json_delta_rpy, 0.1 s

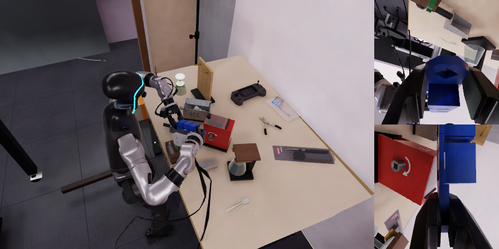R 289 -119 224, 60 67 -44, 8 50 86, 8. L 228 -8 162, 10 -82 -56, 92 30 -27, 36. Camera 29 -636 965, 23 60 -77, 93 -36 0

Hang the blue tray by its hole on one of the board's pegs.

{"right": {"grip": 0.00}, "left": {"grip": 0.00}}
